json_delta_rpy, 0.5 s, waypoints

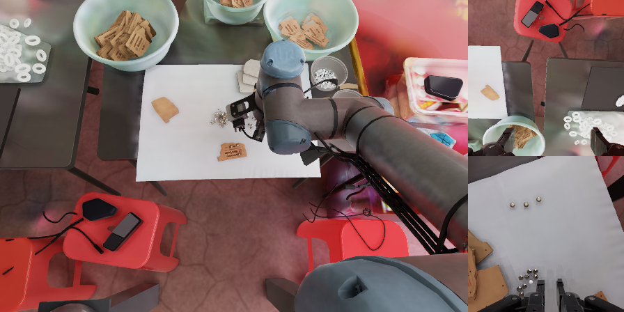R 496 -160 51, 0 0 -100, -93 37 0, 16. L 374 373 418, 45 2 -89, -2 100 1, 87. Camera 178 -44 768, 32 -5 -95, -3 -100 4

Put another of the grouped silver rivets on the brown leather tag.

{"right": {"position": {"x": 17.9, "y": -118.9, "z": -1.1}, "rotation": {"roll": 0.0, "pitch": 0.0, "yaw": -41.0}}}
